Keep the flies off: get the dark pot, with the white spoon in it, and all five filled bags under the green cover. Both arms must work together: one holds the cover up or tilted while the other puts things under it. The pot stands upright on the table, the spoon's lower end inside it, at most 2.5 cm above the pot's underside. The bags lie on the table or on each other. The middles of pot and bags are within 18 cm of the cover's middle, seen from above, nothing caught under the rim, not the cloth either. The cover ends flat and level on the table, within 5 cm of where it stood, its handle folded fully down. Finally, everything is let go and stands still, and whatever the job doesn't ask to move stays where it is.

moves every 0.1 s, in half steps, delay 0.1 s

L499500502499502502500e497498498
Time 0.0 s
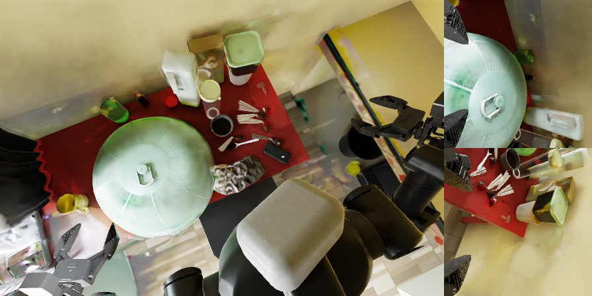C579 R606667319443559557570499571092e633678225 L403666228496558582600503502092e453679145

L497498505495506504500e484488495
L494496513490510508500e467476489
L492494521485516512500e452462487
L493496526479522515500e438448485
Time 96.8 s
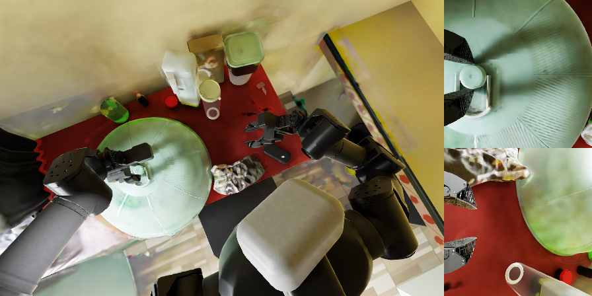C579 R519714303439579499498500600043e623677266 L417697266504600501535500406037e413588192

L498504499500500500518
L499504497498498499508
L499504497
hold
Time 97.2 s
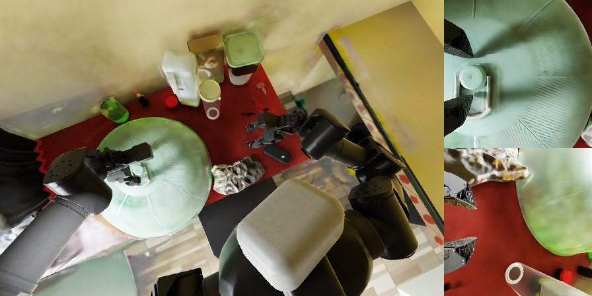C579 R519714303439579499498500600043e623677266 L417697266504600501535500406055e412588193

hold
hold
L499488497
L499476497
L498470499
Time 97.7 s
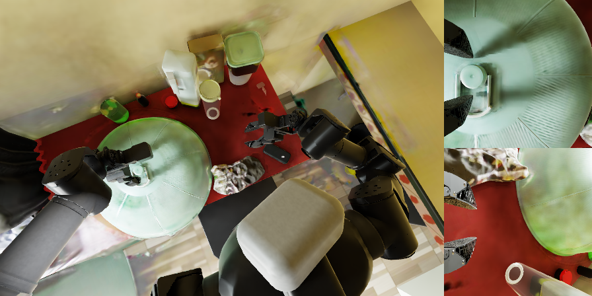C579 R519714303439579499498500600043e623677266 L417696266504600501536499407056e413588192

L499472497
L502472497
L501474498
L501474498
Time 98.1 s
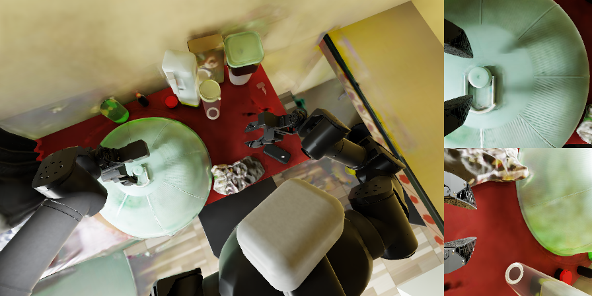C579 R519714303439579499498500600043e623677266 L416690266504600501536500407056e414586190

L501472498
L501470498
L499470497
L499472497
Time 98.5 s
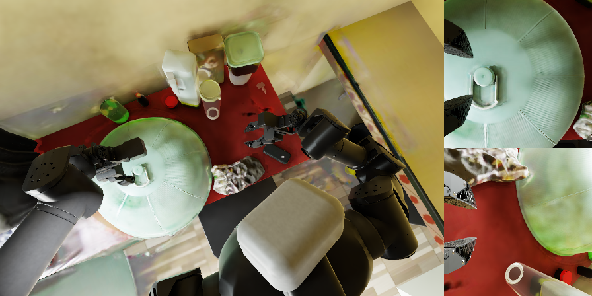C579 R519714303439579499498500600043e623677266 L416684266504600501536499407056e415584188

L500474500
L500484500
L500494500
hold
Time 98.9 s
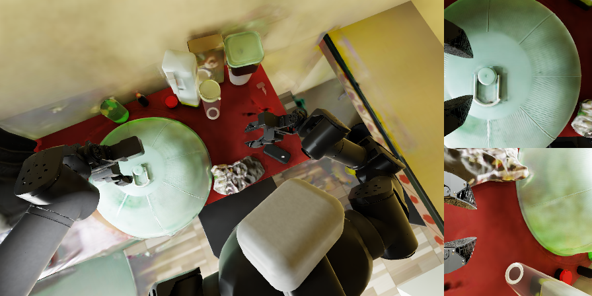C579 R519714303439579499498500600043e623677266 L416680266504600501536499407056e415583187

hold
hold
hold
hold
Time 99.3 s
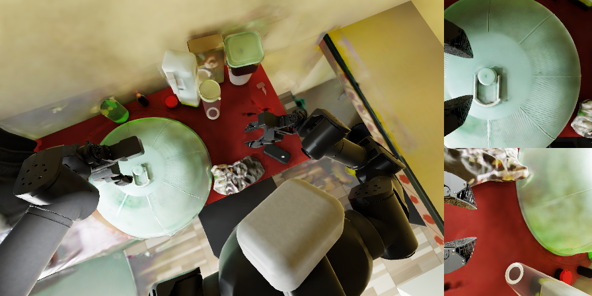C579 R519714303439579499498500600043e623677266 L416680266504600501536500407056e415583187

hold
hold
hold
hold
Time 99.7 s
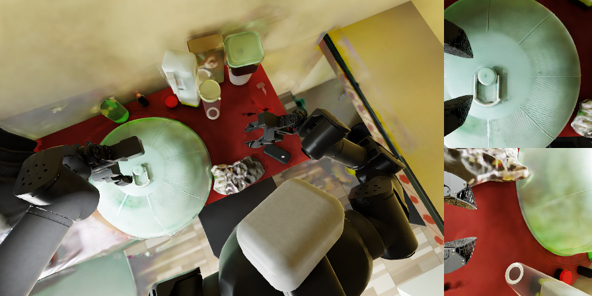C579 R519714303439579499498500600043e623677266 L417680266504600501536499407056e415583187

hold
hold
hold
hold
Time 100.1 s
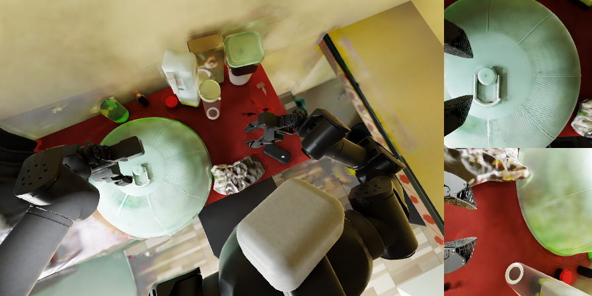C579 R519714303439579499498500600043e623677266 L417680266504600501536499407056e415583187

done
